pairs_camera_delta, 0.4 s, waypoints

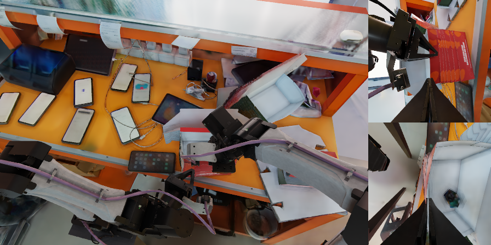R 86 120 722, -25 38 89, -1 -92 39, 2. L 19 146 670, 49 -55 68, -8 75 66, 0. Camera 812, 0 -56 -83

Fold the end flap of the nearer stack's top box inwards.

R: position x=+3 y=+3 z=-3 rotation rx=-1.2 ry=+0.3 rz=-0.2 grip=-2 | L: position x=+0 y=+0 z=+0 rotation rx=-0.4 ry=+0.3 rz=+0.1
